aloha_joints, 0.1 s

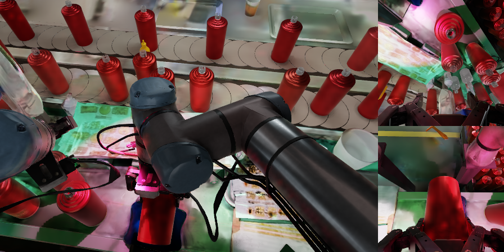R joints 122 -79 97 -94 -81 31, 326 98 178, -27 0 -96, 0 100 0, 81. L joints 47 -126 125 -90 -50 -86, 388 364 313, 45 46 -77, -70 72 2, 88. Camera 149 2 770, 56 8 -82, 13 -99 0
[0.823, -2.200, 2.178, -1.573, -0.881, -1.492, 1.00, 2.129, -1.371, 1.686, -1.646, -1.419, 0.550, 0.92]

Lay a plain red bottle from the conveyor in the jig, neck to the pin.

[0.987, -2.182, 2.180, -1.781, -0.947, -1.201, 1.00, 2.167, -1.268, 1.704, -1.710, -1.370, 0.576, 0.47]
